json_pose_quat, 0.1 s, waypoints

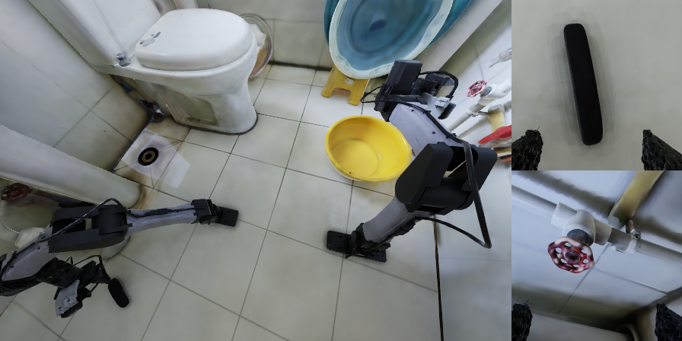R 457 -424 306, 27 -96 -11, -41 -1 -91, 80. L -337 591 85, -35 -27 -90, -76 64 10, 64. Camera -82 5 734, 40 19 -90, 22 -97 -10
{"right": {"position": [0.457, -0.424, 0.306], "rotation": [0.045, 0.251, -0.703, 0.664], "gripper": 0.080}, "left": {"position": [-0.337, 0.591, 0.085], "rotation": [0.219, 0.424, -0.878, 0.046], "gripper": 0.064}}

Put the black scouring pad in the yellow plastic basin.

{"right": {"rotation": [0.045, 0.256, -0.702, 0.663]}, "left": {"position": [-0.343, 0.591, 0.076], "rotation": [0.200, 0.443, -0.873, 0.044], "gripper": 0.065}}
